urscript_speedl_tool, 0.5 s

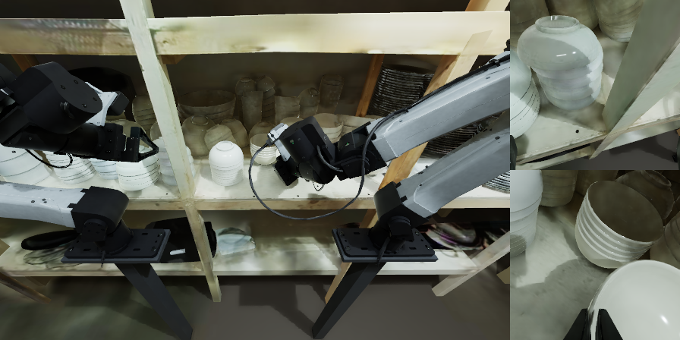R 74 312 452, -32 46 83, 77 -38 51, 7. L -272 230 378, 26 62 74, 96 -10 -25, 98. Camera 427, 0 61 79, 100 -1 0

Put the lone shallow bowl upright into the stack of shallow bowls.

speedl(in_tool([0.054, 0.095, -0.028, -0.05, 0.33, 0.11]), a=5) # right
rq_move(255) # right
speedl(in_tool([-0.026, 0.106, 0.015, -0.03, 0.01, 0.01]), a=5) # left
rq_move(0) # left
